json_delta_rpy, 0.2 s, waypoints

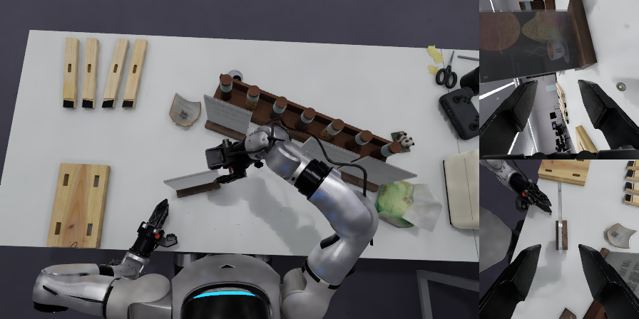R 265 23 221, -15 60 -79, 98 19 -4, 50. L 192 161 78, 89 -40 -20, -16 14 -98, 55. Camera 155 2 849, 20 -5 -98, -2 -100 5

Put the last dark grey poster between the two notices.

{"right": {"position": {"x": 0.0, "y": 5.0, "z": 3.3}, "rotation": {"roll": 0.5, "pitch": -1.3, "yaw": 0.8}, "grip": 0.60}, "left": {"position": {"x": 0.0, "y": -0.1, "z": 0.0}, "rotation": {"roll": 0.0, "pitch": 0.1, "yaw": 0.0}, "grip": 0.66}}
